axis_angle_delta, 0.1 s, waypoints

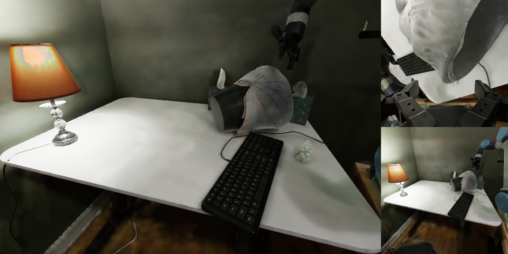R 399 -431 295, 1 52 -86, -42 -77 -48, 85. Camera 367 424 389, 44 -78 -44, -88 -48 0

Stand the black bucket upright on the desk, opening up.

position: -0.1 -0.1 -0.2; rotation: 0.33 0.93 0.16 0.5
